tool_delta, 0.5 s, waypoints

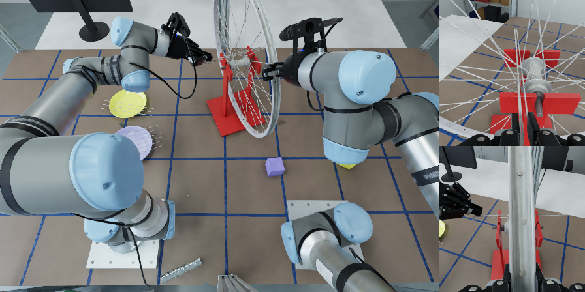R 142 451 472, -26 64 72, 94 0 34, 24. L -42 582 659, 77 56 30, 36 0 -93, 12. Camera 942, 0 89 46, 100 0 0

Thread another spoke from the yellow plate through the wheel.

R500499501500500500476 L517500489500501500501
